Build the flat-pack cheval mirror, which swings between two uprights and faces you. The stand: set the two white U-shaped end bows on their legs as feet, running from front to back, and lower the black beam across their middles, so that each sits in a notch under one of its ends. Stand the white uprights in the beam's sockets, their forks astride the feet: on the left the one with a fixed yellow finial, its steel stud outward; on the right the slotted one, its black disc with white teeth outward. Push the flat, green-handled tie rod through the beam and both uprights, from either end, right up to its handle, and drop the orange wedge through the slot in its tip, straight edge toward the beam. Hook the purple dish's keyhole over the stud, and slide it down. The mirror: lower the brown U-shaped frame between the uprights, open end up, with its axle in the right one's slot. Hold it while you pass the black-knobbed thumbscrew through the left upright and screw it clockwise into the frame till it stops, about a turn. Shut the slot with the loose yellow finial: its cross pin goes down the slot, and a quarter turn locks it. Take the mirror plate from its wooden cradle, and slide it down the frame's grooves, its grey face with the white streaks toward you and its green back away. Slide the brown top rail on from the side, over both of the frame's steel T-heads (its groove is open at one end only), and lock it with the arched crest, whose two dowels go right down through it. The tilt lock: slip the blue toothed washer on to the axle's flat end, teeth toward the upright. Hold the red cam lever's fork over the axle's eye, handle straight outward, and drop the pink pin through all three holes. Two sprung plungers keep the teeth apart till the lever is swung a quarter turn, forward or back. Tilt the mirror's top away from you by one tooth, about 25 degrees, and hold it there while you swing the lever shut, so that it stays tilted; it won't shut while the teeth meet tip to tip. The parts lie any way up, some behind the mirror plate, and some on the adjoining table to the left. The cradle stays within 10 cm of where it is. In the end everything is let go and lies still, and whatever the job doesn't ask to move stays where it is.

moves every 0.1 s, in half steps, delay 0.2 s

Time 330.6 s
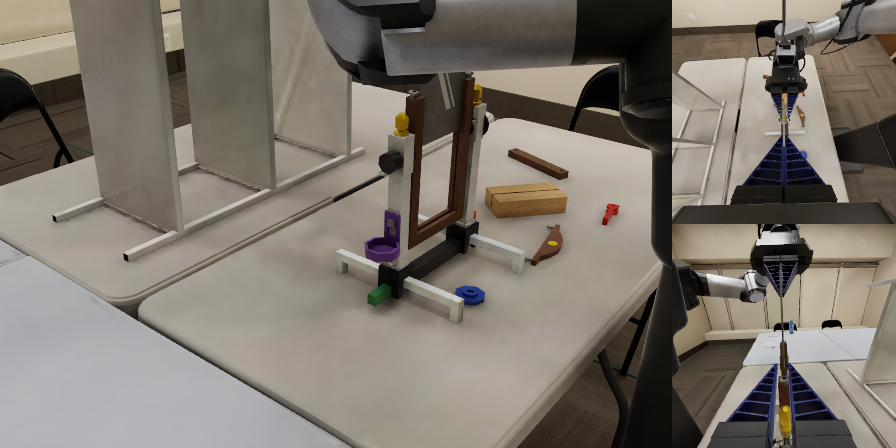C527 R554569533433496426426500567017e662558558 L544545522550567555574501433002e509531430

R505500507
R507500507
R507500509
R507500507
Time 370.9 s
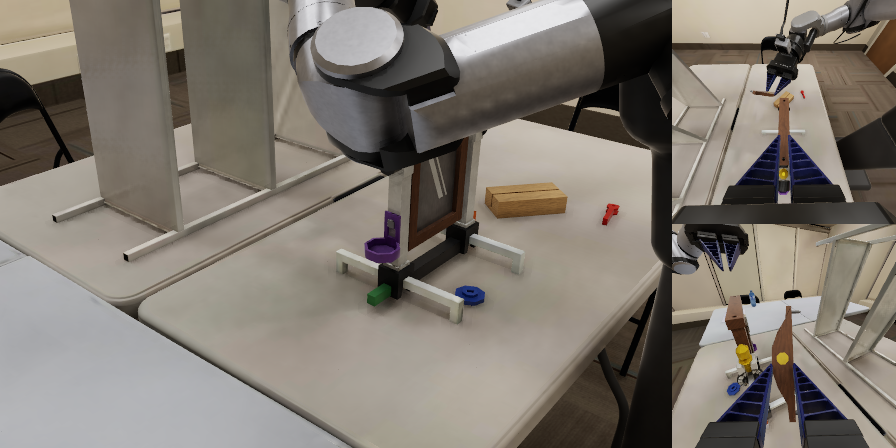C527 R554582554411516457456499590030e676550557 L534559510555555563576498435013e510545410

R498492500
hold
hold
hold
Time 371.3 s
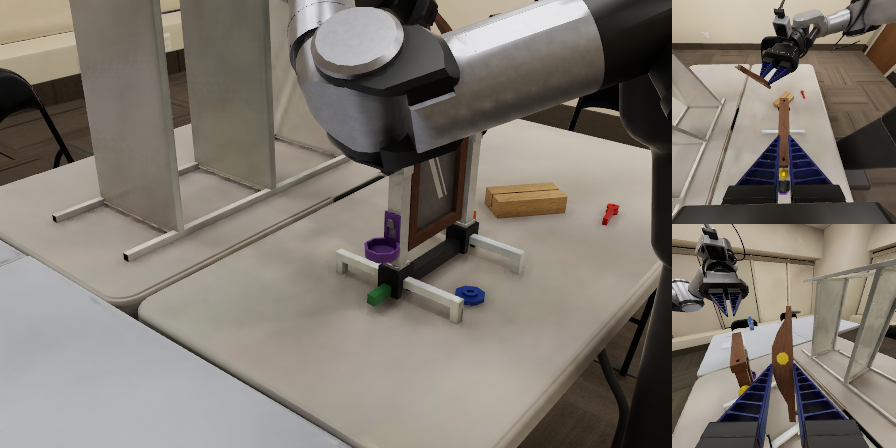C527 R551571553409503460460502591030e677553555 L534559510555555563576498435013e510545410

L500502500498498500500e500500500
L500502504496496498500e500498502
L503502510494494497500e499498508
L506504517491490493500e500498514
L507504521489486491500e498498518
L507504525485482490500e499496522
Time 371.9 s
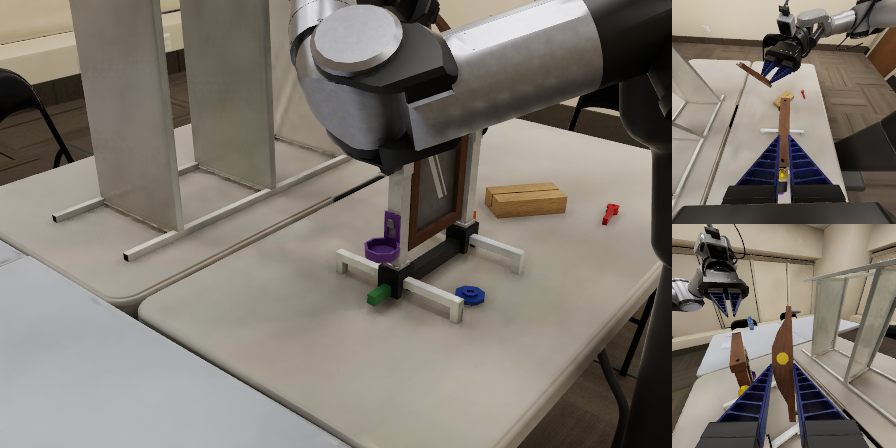C527 R551571554409503460460502592030e677553555 L535559511554556563578495438013e509545411

L509504529482480488500e499494528
L510506533482480488500e500492530
L510506535482476488500e500490532
L512504537480474486500e500490532
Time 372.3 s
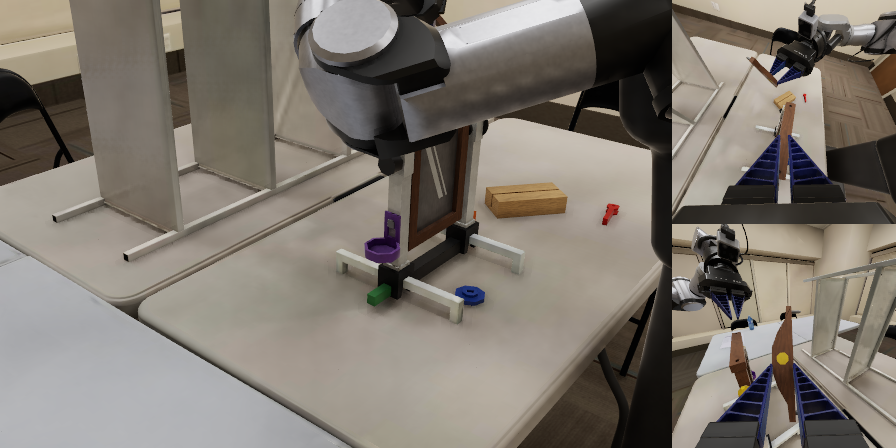C527 R551571554408503460460502592030e677553555 L537560517550559564585479452013e509544416

L516502536480474486500e502488536
L515502539482472486500e502488536
L517502540484472486500e504488536
L517502540484472488500e504486538
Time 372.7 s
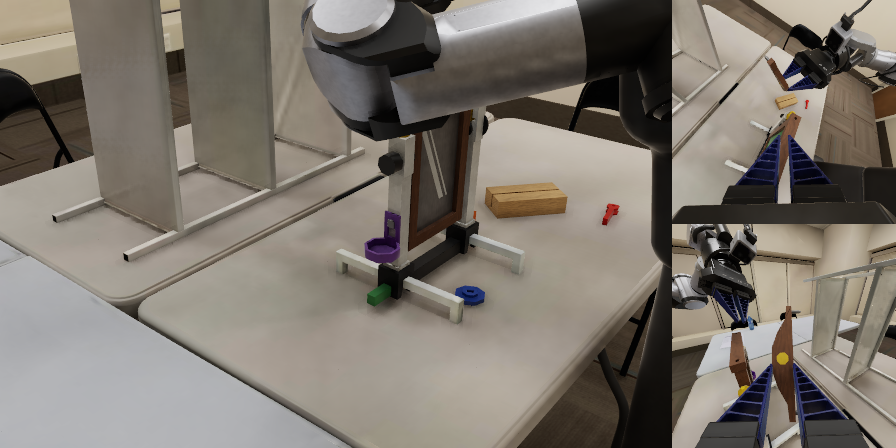C527 R551571554408503460460502592030e677553555 L539561525543563564590464475013e509542424

L517500538484472488500e504482538
L516498536484472488500e506482536
L514498537487472489500e506484534
L514498535491472491500e508484531
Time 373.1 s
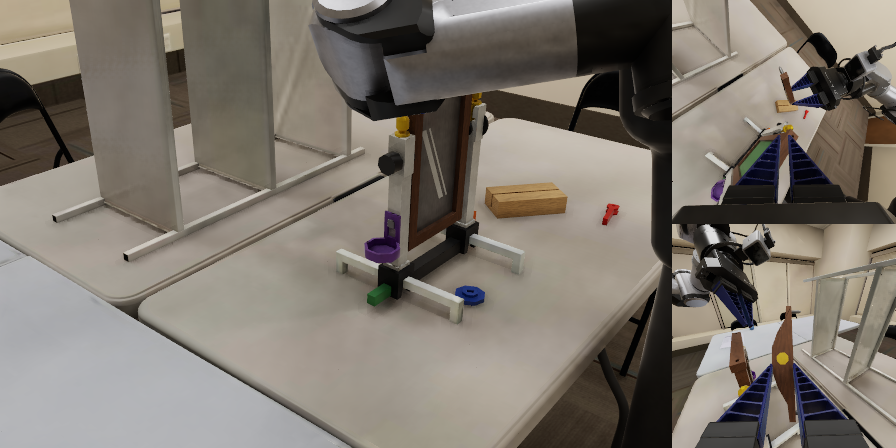C527 R551571554408503460460502592030e677553555 L543561533536567565588453500013e510539431

L516498530493474491500e507486527
L517498526493478491500e507486525
L515496524493482493500e507486525
L511496521495484495500e507486521
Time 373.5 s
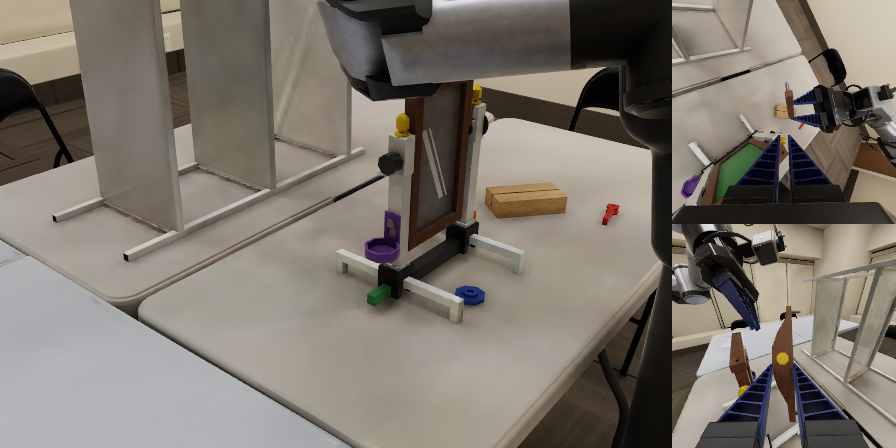C527 R551571554408503460460502592030e677553555 L546561540528569566582446522013e512536437

L506498517498486496500e506490515
L505500511498490496500e503494512
L505498507e503496508
Le500496504
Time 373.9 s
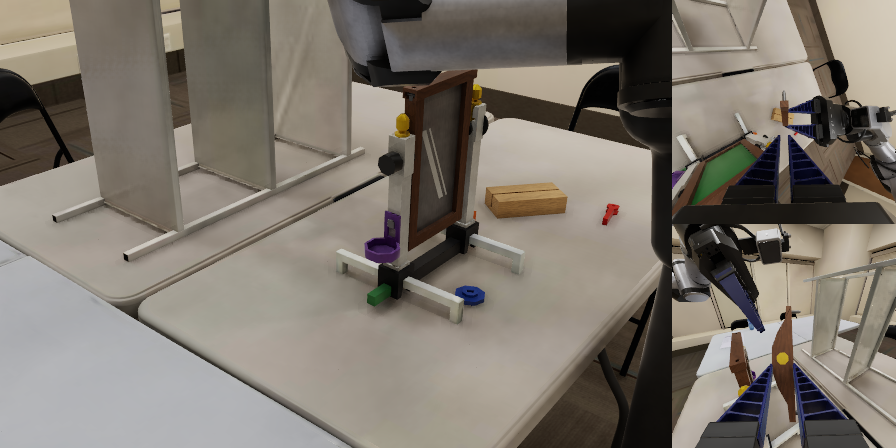C527 R551571554408503460460502592030e677553555 L548560544523570567576444533013e513534441

hold
hold
hold
hold
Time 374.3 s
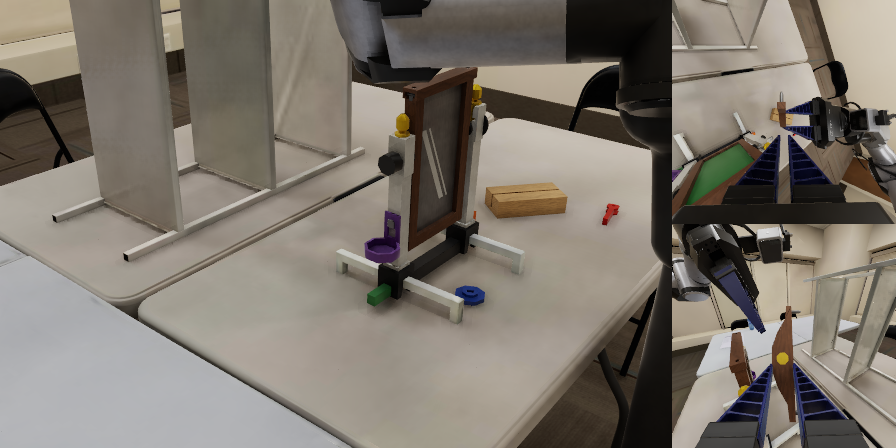C527 R551571554409503460460502592030e677553555 L548560545523571567575443534013e514534442

L504516514500500500508
L507530527502500500508
L506522517
L504522514500500498508
L505522522500500498507
L504524520
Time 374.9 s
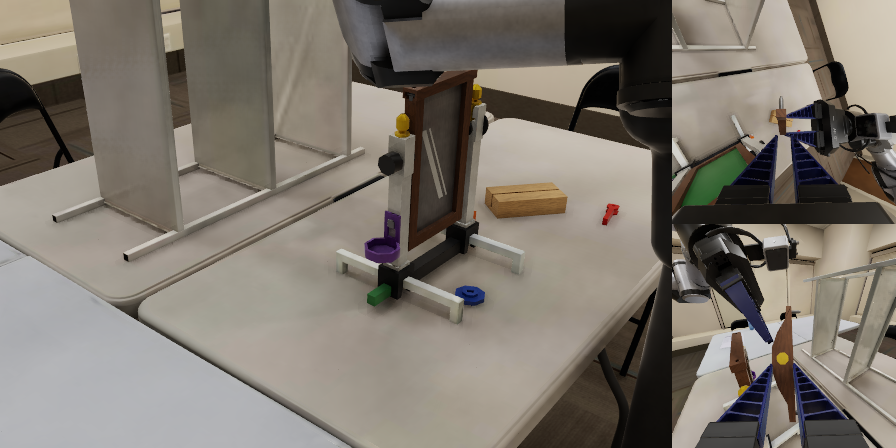C527 R551571554409503460460502592030e677553555 L549564549523570568575443533022e515535444

L502518514
L503516512
L505514509
L503510506
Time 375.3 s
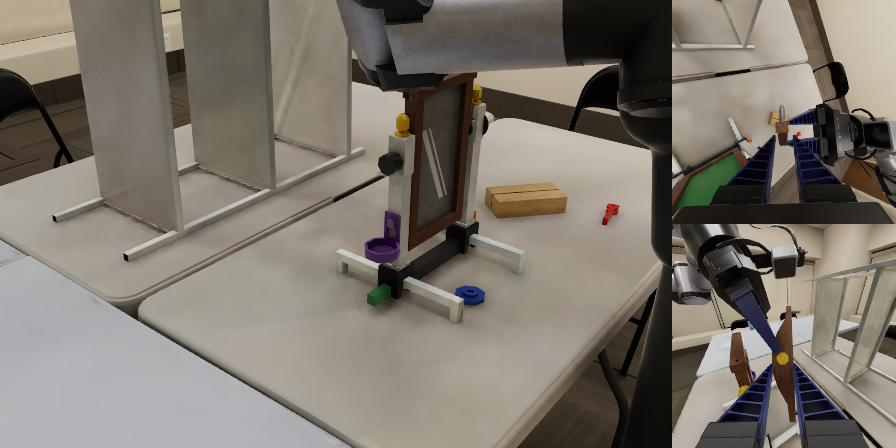C527 R551571554409503460460502592030e677553555 L550567553524570568575442533027e516537447

L501508506
L501510506
L503510506
L503510506
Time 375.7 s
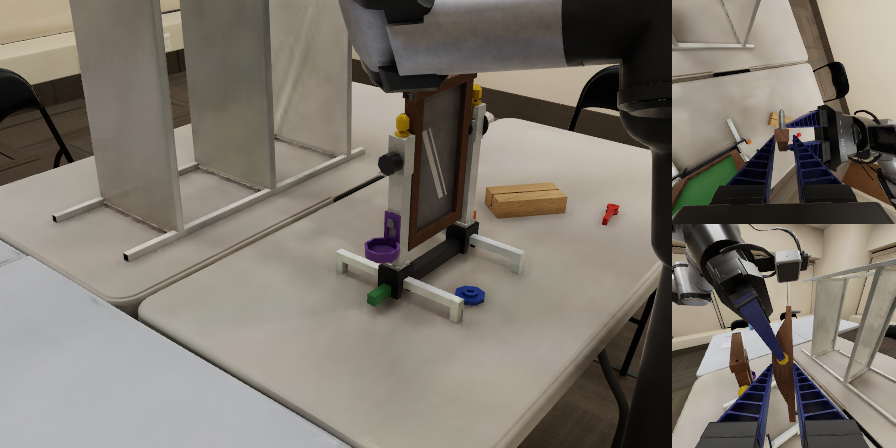C527 R551571554409503460460502592030e677553555 L550569554524570568575442533027e517538448

L503510506
L500508504
L500506502500500500473
L500504500500500500473
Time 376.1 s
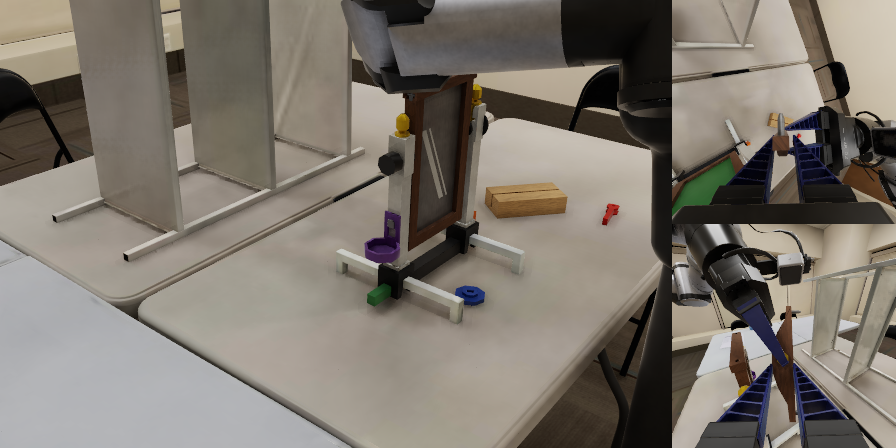C527 R551571554409503460460502592030e677553555 L551570555524570568575442533027e518538449

L500504500500500500487
L502502500500500500491
L502502500500500500491
L502502500500500500491
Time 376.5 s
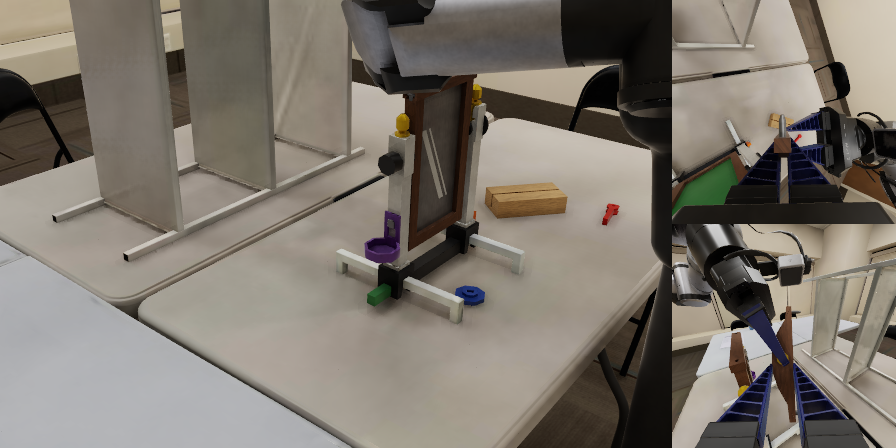C527 R551571554408503460460502592030e677553555 L551571555523570568575443533010e518538449

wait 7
R500500498500500500514
R500500498500500500512
R500500500500500500509
hold
hold
hold
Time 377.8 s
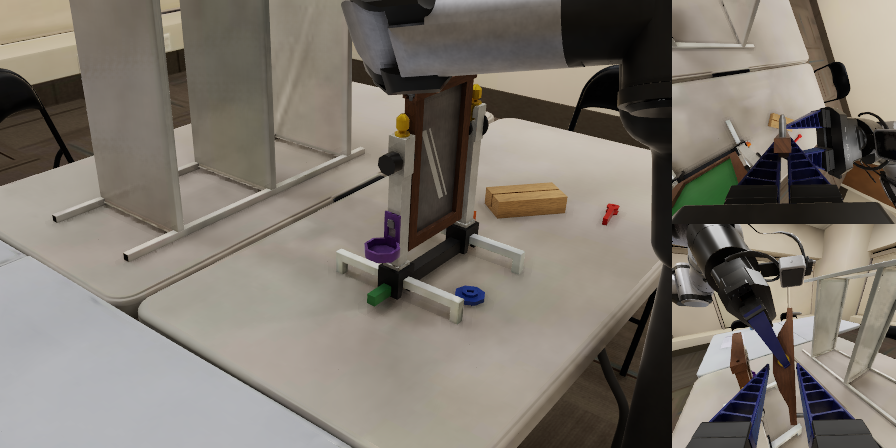C527 R551570553409503460460502591040e677553555 L551571555523570568575443533010e518539449

R505502505
R509502507
R511500505
R511500507
R511500505
R509502505
